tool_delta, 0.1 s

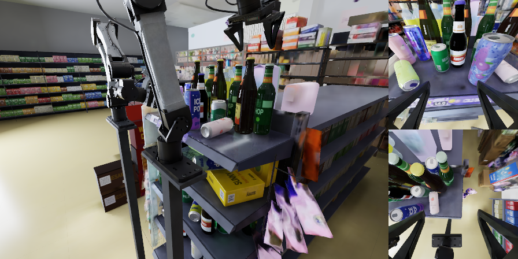R 175 -61 554, 35 89 30, 63 1 -78, 98. L -132 135 748, 80 31 52, 54 1 -84, 86. Camera 482, 0 34 94, 100 0 0

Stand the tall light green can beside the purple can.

R500500500 L495464512514491488498
